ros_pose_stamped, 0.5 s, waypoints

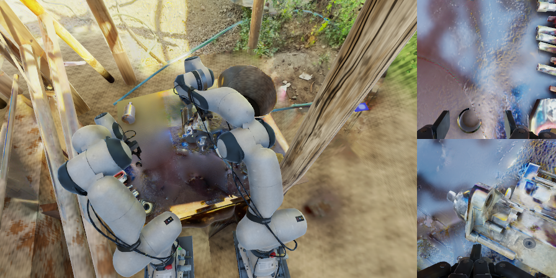R 642 -26 235, -27 -9 -96, 88 37 -28, 0. L 501 400 64, -27 -22 -94, -65 76 1, 66. Camera -163 3 1209, 56 -4 -83, -10 -99 -3
right_pose: {position: {x: 0.6417, y: -0.0257, z: 0.2350}, orientation: {x: -0.548, y: -0.824, z: 0.113, w: 0.087}}
right_gripper: {position: 0.0001}
left_pose: {position: {x: 0.5015, y: 0.4003, z: 0.0641}, orientation: {x: 0.344, y: -0.923, z: 0.056, w: 0.165}}
left_gripper: {position: 0.0663}

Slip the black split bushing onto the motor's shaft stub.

right_pose: {position: {x: 0.6418, y: -0.0258, z: 0.2350}, orientation: {x: -0.548, y: -0.824, z: 0.113, w: 0.087}}
right_gripper: {position: 0.0003}
left_pose: {position: {x: 0.5206, y: 0.3980, z: 0.0332}, orientation: {x: 0.346, y: -0.913, z: 0.077, w: 0.203}}
left_gripper: {position: 0.0661}
